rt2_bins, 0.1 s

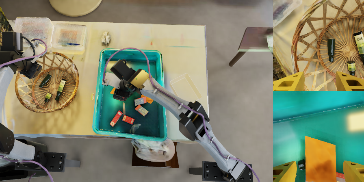R 334 86 56, 11 40 -91, 98 -19 3, 55. L 371 437 182, 32 7 -95, -50 -83 -23, 35. Camera -7 -13 1116, 30 2 -95, 6 -100 0

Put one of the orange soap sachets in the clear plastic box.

0 128 129 126 128 128 128 108 128 128 128 128 128 128 160
